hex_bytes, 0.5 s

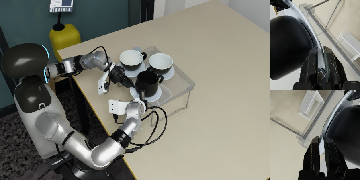R 32 828 711, 17 60 78, -4 -79 61, 7. L -10 831 795, 76 60 -26, -52 79 33, 8. Camera 1020, 0 73 68, 100 -1 0

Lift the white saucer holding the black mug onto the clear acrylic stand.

7128068EB7F383B7DFFFF71380C8DD7F67DB7F6FFF
